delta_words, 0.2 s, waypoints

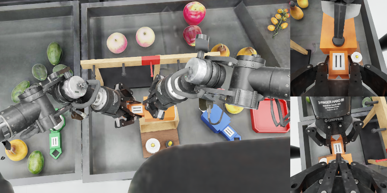R 6 768 246, -45 89 4, 8 0 100, 0. L -25 841 246, 61 79 3, 5 0 -100, 39. Camera 1053, 0 94 33, 100 0 0

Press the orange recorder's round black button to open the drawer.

L near 1 tipaway 0 close 39
